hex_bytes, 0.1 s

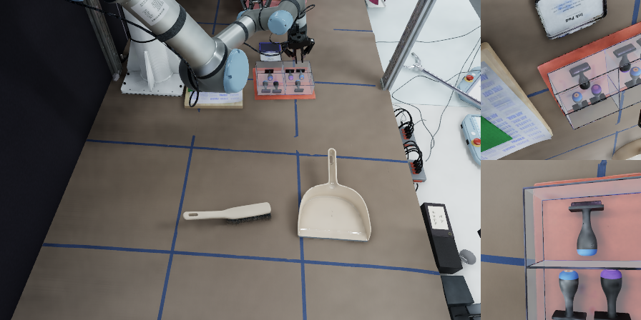R 259 918 1156, 22 98 0, -98 22 -1, 22. L 72 791 1256, 0 65 -76, 93 -28 -24, 37. Camera 1000, 1 82 57, 100 -1 0

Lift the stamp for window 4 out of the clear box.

8037FD89D800800800C0380080080080080080090E
